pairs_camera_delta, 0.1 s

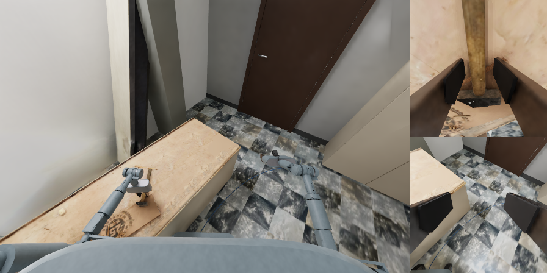R 428 133 942, 4 -7 100, 100 -1 -4, 88. L -423 404 966, -1 70 72, 100 -3 5, 45. Base. Camera 1016, 1 -69 -72

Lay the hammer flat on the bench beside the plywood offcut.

R: position x=+0 y=+0 z=+0 grip=-1 | L: position x=+0 y=+1 z=+1 grip=-1 | base forward=+0 left=+0 turn_left=+0.0
